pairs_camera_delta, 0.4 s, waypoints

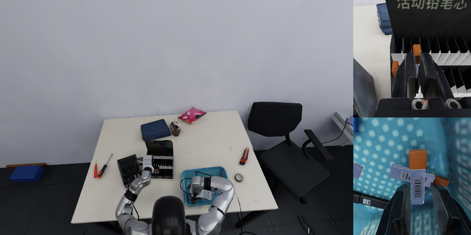R 109 477 981, 4 67 74, -20 73 -65, 27. L -159 254 1026, 4 -46 89, 100 -1 -5, 5. Camera 1077, -3 -66 -75

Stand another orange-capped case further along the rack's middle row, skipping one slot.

R: position x=+0 y=+0 z=+0 rotation rx=-0.3 ry=+0.1 rz=+0.0 grip=-27 | L: position x=+2 y=+18 z=+19 rotation rx=+0.0 ry=+0.1 rz=+0.1 grip=-5
